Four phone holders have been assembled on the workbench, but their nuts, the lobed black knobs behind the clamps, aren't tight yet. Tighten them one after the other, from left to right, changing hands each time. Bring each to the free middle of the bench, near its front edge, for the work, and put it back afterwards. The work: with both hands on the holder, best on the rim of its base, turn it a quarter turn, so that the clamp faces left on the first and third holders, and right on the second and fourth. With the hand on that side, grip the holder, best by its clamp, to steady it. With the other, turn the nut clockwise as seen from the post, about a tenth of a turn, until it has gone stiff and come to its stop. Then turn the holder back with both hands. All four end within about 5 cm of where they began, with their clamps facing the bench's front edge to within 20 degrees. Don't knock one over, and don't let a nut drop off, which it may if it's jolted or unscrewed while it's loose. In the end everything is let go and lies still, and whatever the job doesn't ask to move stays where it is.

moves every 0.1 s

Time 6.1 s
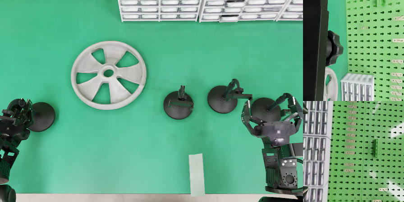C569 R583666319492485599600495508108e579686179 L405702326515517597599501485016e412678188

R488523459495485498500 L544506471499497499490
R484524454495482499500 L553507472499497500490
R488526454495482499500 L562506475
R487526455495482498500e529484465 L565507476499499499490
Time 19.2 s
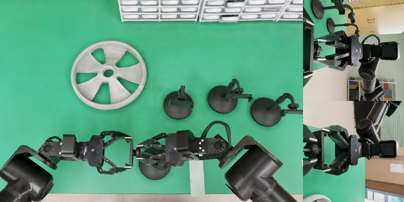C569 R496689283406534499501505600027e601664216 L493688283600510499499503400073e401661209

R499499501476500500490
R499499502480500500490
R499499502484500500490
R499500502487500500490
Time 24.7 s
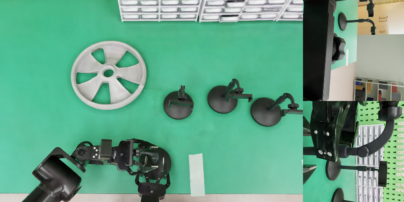C569 R508721286509518598600500491050e566688179 L511707282599517499499500400050e414670214

R501499509e506498518 L509501500
R500500504500501500460e507498515 L503501501500501500460
R499498503501499499460 L501500500500501500460
R499499500500499500469 L500500500500500500467
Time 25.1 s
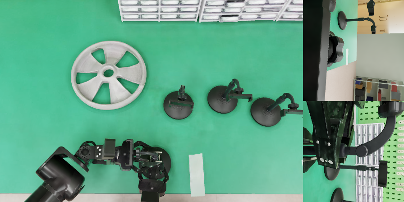C569 R508721287510518598599500490019e568688183 L512707283599517499499500400021e416670214

R499499500500500500488 L500499500500500500486
R499499500500500500492 L499499500500500500491
R499499500500500500492 L499499500500500500491
R499499500500500500492 L500499500500500500491
R499498500 L500498500
R499497500 L500498500
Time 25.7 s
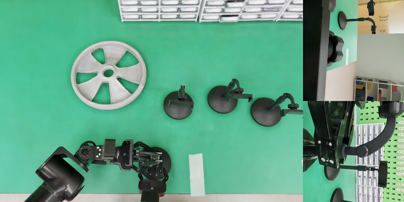C569 R508721287510518598600500490016e568688183 L512707282599517499499500400016e416670214

R499496500500494500490 L500496501500494500490
R498495500500488500490e528496509 L500495502500488500490
R497496499501479500490e543492511 L500496502501480500490
R495496500501472500490 L499497503501473500490
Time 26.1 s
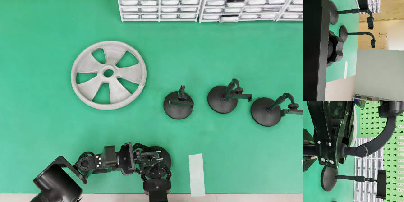C569 R507720288488518598599500512016e580685186 L512706284596518522522500402016e410670207

R496497497501468500490 L498498501500469499490
R496497496501466500490 L498498501500467499490
R497498496501466500490 L498498500500467499490
R497497497501466500490 L497497501500467499490
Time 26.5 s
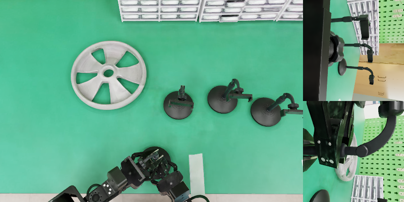C569 R505720286443518580581501558016e597678191 L511706286575517564565501424016e408674194

R498498497501466499490 L497498501500467499490
R499498498501467499490 L497498501500467499490e533525471
R499499498501467500490e499491525 L497499501499467499490e542527472
R499499498501467500490e489494528 L496500501499466499490
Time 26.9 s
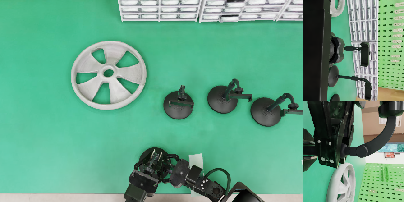C569 R504720284411518542543501590016e600673201 L510706286536517592593501464016e421683184

R500499500501470500490 L496499501500469499490
R500500502501473500490 L497500502500472499490
R500503502501482500490 L498504501500481500490
R500504503501490499490 L500505500500489500490
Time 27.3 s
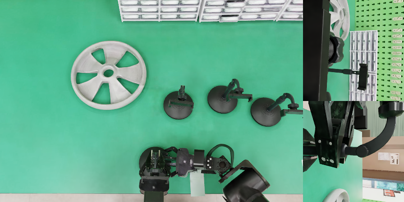C569 R503720283402517512512500599016e593672211 L508706287504517598600500496016e437688180

R500504502500496499490 L500504499500495500490
R501503503 L501503499
R501501502 L501501499e496499507
R501501502 Le495499507
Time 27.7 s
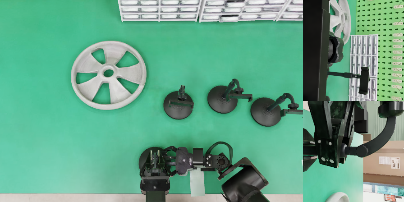C569 R503721283402518508508500600016e590672213 L508707287499517599600500501016e439689180

R501501502 L502501499
R502501502 L502501499
R501501502 L502501499
R501501502
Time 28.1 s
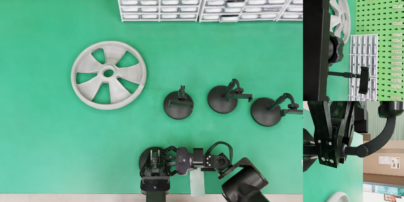C569 R503721283402518508508500600016e590672213 L508707287500517599600500500016e439688181

R501501502
R501501502
R501501502500501500517
R501501502500501500517 L502501499
R501500501500500500514
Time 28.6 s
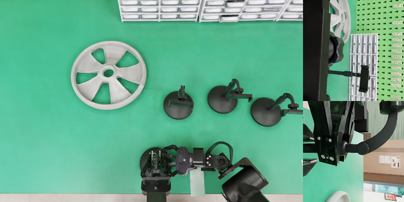C569 R503722283402518508508500600030e590672213 L508707287500517599600500500016e439688181

hold
hold
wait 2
R505499500 L498500501
R509498500 L498499500
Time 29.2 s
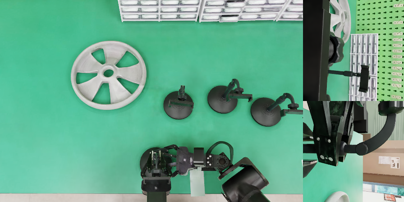C569 R504721283402517508508500600032e591672213 L508707287500517599600500500016e438688181

R521497499500501500518 L498496501
R529494497500500500518 L497493501
R531496496499500500513 L488489504e485497507
R528496497 L478486508e478495508
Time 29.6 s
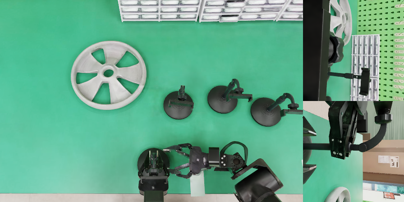C569 R515719283402517508508500600049e597670211 L505707287500519598600501500016e434687182

R517498497 L464486515
R509499498 L453488518
R503499499500502500500 L441491521
R502500502500504500500 L440492521
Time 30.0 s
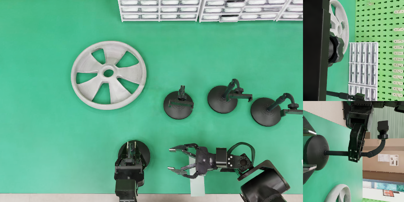C569 R518718283402517511511500599050e600669209 L487705294501519598600501499016e421683183

R502499507500509500500 L439493521
R503497511500514500500 L440493521
R505495514499519499500 L439493521
R505495517499522499500 L437494521e477485494
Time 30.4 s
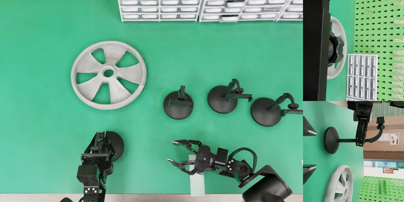C569 R520716291408518534535500594050e605668205 L463705302501518598600500499016e409676183

R505493517500523500500 L438494521e480486494
R505494517500524500500e506505480 L437495520
R504494517499524500500e501507482 L437494521
R504493518499524501500 L438494521
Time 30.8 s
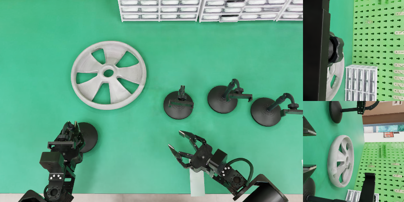C569 R523713300427518566567499575050e607670198 L439705311501519598600500499016e401670182

R503492518500523501500 L438494521
R502493517500523501500 L438493521
R502493518500524501500 L439491523
R501492518500523501500 L440491524
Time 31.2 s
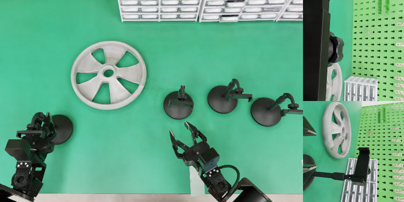C569 R526710309455518587589499546050e602674197 L416706319501519598600500499016e397666185

R501491519500523501500 L449494527
R502491520500524500500 L457495530
R501492520500524501500 L474497528
R502491521500524501500 L485499524
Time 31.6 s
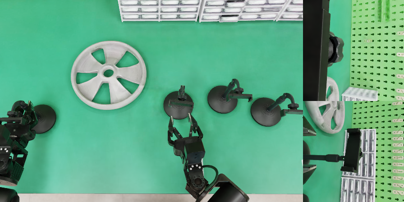C569 R528708317484517597599500516050e592679199 L401707328500519598600501500016e399667192

R503493520500521500500 L497501514
R501492518500518500500 L499501506
R501495512500513500500 L501501502
R500496508500508501500
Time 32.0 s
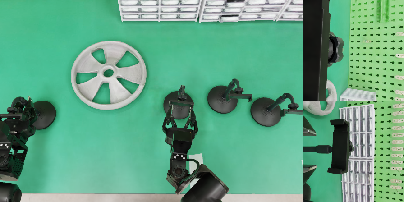C569 R529705323510517598599500490050e578681204 L400707331500517599600500500016e401668196

R502500504500504500500 L502501500
L502501500
L502501500
L502501500
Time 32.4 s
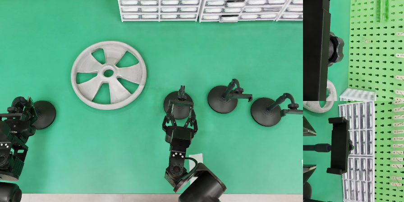C569 R530705324514518597599500486050e576681205 L400707331500517599600500500016e402668196

hold
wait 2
R499500504 L501501499499500500534
R499501508 L501501499500500500534
R499503518 L499499499500500499528
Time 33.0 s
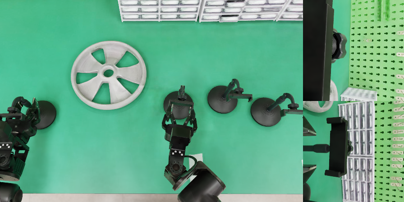C569 R530705326514518597599500486050e575681206 L401708331500517598600500500040e402668196

R500505526 L498498499500500500510
R501504528e490488524 L498496491
R501503527e491487524 L499494482
R501502522 L499495472
